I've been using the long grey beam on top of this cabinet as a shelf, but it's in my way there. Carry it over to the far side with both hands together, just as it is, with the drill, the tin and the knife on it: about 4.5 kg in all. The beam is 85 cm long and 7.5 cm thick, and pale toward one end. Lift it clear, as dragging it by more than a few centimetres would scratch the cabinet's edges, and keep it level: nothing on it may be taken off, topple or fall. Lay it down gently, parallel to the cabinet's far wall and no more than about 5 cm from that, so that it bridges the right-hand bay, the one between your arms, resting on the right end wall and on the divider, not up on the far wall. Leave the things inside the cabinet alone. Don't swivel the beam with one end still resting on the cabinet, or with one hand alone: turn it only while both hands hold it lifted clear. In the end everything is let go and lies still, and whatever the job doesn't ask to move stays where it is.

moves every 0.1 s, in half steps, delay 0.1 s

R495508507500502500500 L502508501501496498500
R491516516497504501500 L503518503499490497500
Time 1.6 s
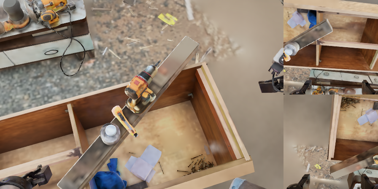C565 R598707358483588544407500463087 L424703288480587546407498463088

R487522521497506501500 L503524503500488496500
R485526526496510500500 L505528504500482496500
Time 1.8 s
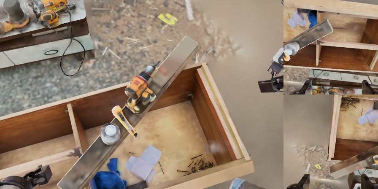C565 R598708359483588544407500463087 L424704289480587545408499461088

R483530530496510500500 L505532504500480494500
R482530532495512502500 L505534504499478493500
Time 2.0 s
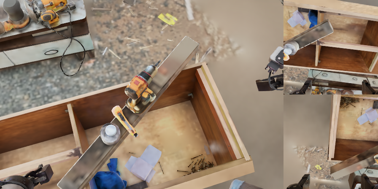C565 R597709360483588544406500465087 L424705289479587544409500458088

R482532532495512502500 L504536506499476491500
R484528528495512502500 L504532506499480493500
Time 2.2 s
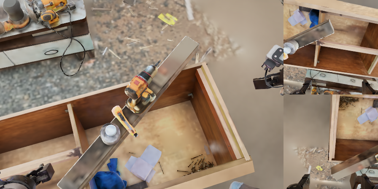C565 R596711362484589543406499467087 L424707289479588543411501454088

R484530528496512500500 L504532506499480493500
R484530528496512500500 L504532506500478494500
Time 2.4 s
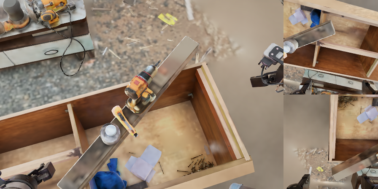C565 R595713364485589542405498470087 L424709289478588542413502450088

R481532529494512500500 L504534506500478494500
R481532531493512501500 L506536507499476493500
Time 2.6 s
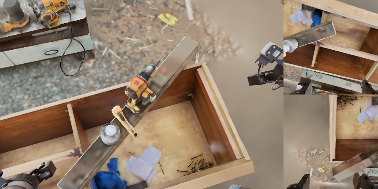C565 R594714365486590542404498472087 L425711290478588541416504447088

R482528527495510502500 L505532504499480493500
R483528530495510502500 L505532504499478493500
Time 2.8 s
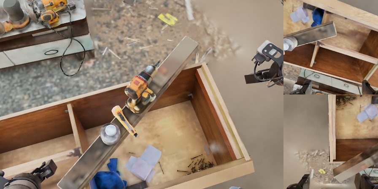C565 R593716367487590541403497474087 L425713290477589540418505442088

R483530530495510502500 L505534504499478493500
R483532530496512500500 L505536504499478493500
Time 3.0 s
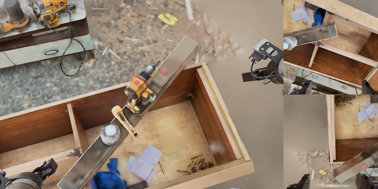C565 R592718369487591540403497476087 L425715290477589539421506439088

R481532531496512500500 L505538504499476493500
R484528528496512500500 L505532504500480494500
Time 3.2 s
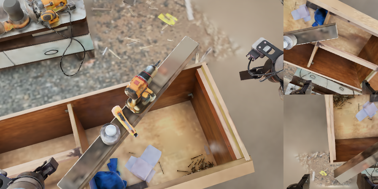C565 R591720371488591540402496479087 L425717290476590538424507435088

R482528527496512500500 L504532506500480494500
R483530530495512502500 L506532507500478494500
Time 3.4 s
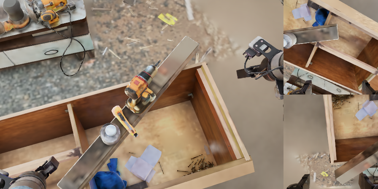C565 R589722372489591539402496481087 L426719291476590536427508432088

R483530530495512502500 L506534507499478493500
R482532532495512502500 L506536507499476491500
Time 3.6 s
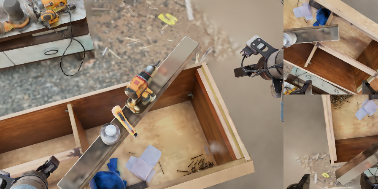C565 R588723374489592538401496484087 L426721291475590536430509429088

R484526528496510500500 L505532504499480493500
R483526530496510500500 L505534504499478493500
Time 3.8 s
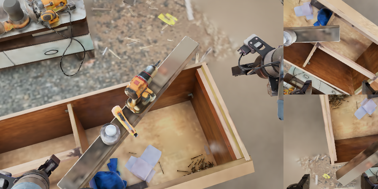C565 R587725376490592537401495486087 L426723291475591534434510425088

R483528530496510500500 L505534504499478493500
R481528531495512502500 L504536506499478493500
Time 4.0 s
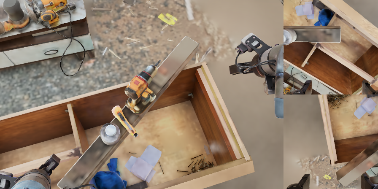C565 R587727377491593537401495488087 L426725291475591533438511423088

R480530533495512502500 L506536507499476491500
R484526528495512502500 L504532506500480494500
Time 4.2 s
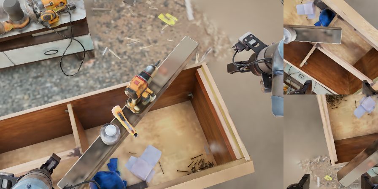C565 R585729379491593536401494490087 L427727292475592531441511420088

R483526530496512500500 L505532504500480494500
R483528530496512500500 L507534505500478494500
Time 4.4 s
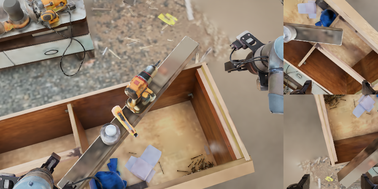C565 R584731381492593535400494493087 L427729292475592530445512417088

R482528532496512500500 L507534505499478493500
R481530531496512500500 L506536507499476493500
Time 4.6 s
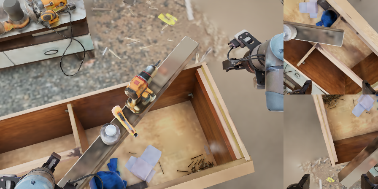C565 R583732383493594534400494496087 L427731292475592529449513415088

R484526528496510500500 L504532506499480493500
R483528530495510502500 L505532504499478493500
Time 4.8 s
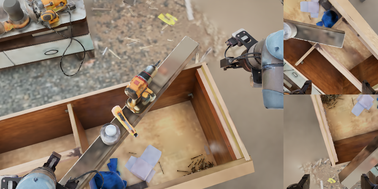C565 R583734384493594534400494497087 L427732293475593528452514413088

R483528530495510502500 L505534504499478493500
R482530532495512502500 L507536505499478491500
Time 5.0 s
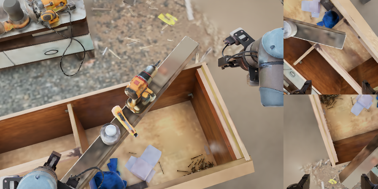C565 R581736386494594533400493500087 L428735293475593527458514411088

R480530533495512502500 L507536505499476491500
R484526528496512500500 L507532505500480494500
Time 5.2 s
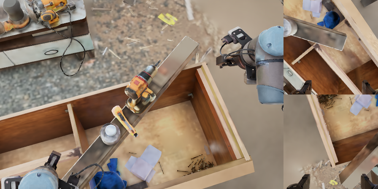C565 R580738388494595532400493503087 L428737293475594525462515409088

R483526530496512500500 L505532504500478494500
R483528530496512500500 L505534504499478493500
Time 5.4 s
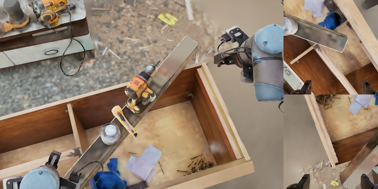C565 R579739389495595531400493505087 L428739293476594524467515407088

R481530531496512500500 L506536507499478493500
R481530531495512502500 L506536507499476491500
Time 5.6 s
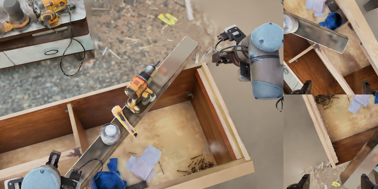C565 R578741391495595530401493508087 L429740294476594523471516406088

R482526527496510500500 L505532504499480493500
R483526530495510502500 L505532504499478493500
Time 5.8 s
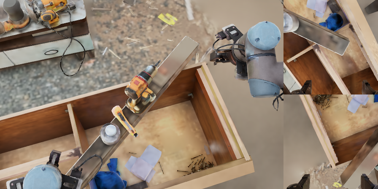C565 R577743393496596529401493510087 L429743294476595522476516404088

R483528530496510500500 L505534504499478493500
R482530532495512502500 L505534504499478493500
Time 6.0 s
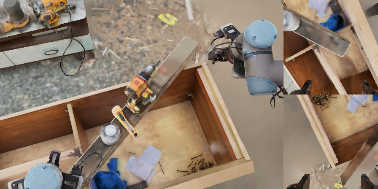C565 R576744394496596528401492512087 L429744294477595520480516403088

R482532534495512502500 L505536504499476491500
R483528530496512500500 L505532504500480494500
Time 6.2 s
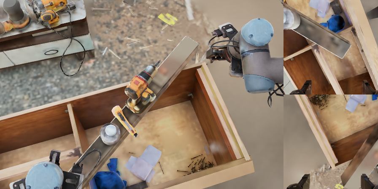C565 R575746396496596527401492515087 L430746295477595519485516402088

R483528530496512500500 L505532504500478494500
R481528529496512500500 L505534504500478494500
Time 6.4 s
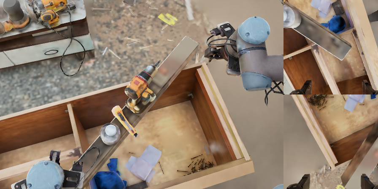C565 R574748398497597526402492517087 L430748295478596518490516402088

R481528531496512500500 L505536504499478491500
R481530531495512502500 L507536505499476491500
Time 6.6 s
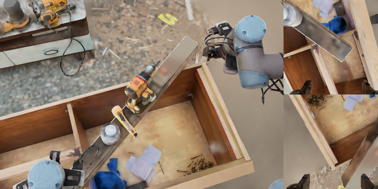C565 R573750400497597525402492520087 L430750295478596517494516402088

R484526528495510502500 L505532504499480493500
R483528530495510502500 L505532504499478493500
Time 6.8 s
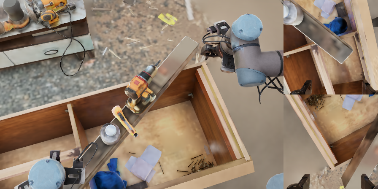C565 R572752401498597524403492522087 L430752296479596516499516401088

R483528530495510502500 L505534504499478493500
R481530531496512500500 L505534504499476493500
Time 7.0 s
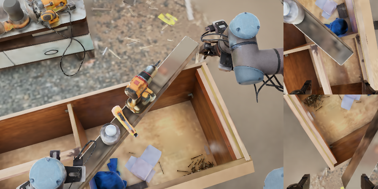C565 R571753403498597523403492524087 L431754296480597515504516401088

R481532531494512500500 L505536504499476491500
R482528527496512500500 L505532504500480494500
